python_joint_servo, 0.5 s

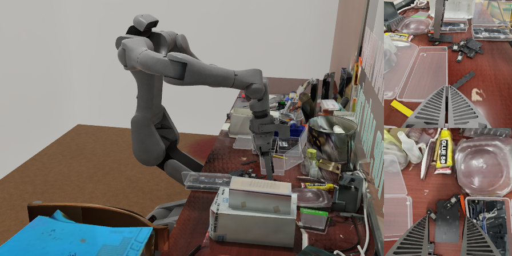R joints 8 -43 -105 -81 144 -53 -50, 333 -191 45, 20 3 -98, 15 -99 0, 73. L joints 62 48 31 -112 -16 43 -57, 241 34 30, 17 -68 -71, -97 -24 0, 2. Base. Camera 592 -1737 796, -33 88 -34, 94 35 0
right.servo_j([0.144, -0.758, -1.827, -1.412, 2.510, -0.930, -0.870])
right.gripper.move(0.073)
left.servo_j([1.080, 0.831, 0.541, -1.947, -0.274, 0.759, -0.995])
left.gripper.move(0.002)
base.move(0.000, 0.000, 0.000)

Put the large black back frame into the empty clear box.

right.servo_j([0.173, -0.758, -1.908, -1.426, 2.483, -0.893, -0.792])
right.gripper.move(0.067)
left.gripper.move(0.000)
